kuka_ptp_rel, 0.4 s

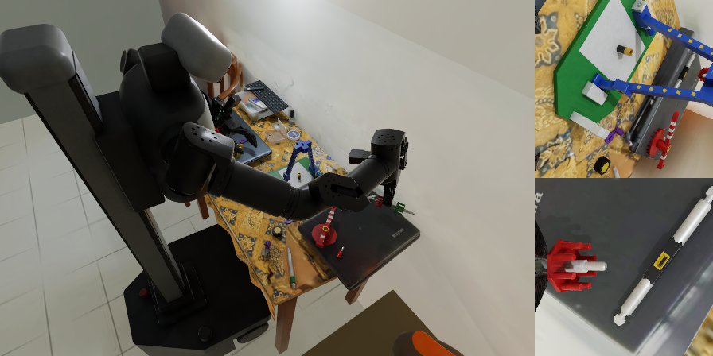R joints -65 -29 55 -53 48 -19 84, 615 -312 100, 16 -21 -97, 81 59 1, 9. L joints 27 22 16 -123 10 33 -72, 301 165 82, 29 -87 -41, -83 -44 33, 92. Camera -62 -707 959, 30 60 -74, 89 -45 0

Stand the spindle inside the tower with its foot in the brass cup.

R: PTP_REL {A1 -0.57, A2 -0.39, A3 -0.49, A4 -1.04, A5 -0.58, A6 -0.04, A7 1.54}
R: GRIP(0.0)
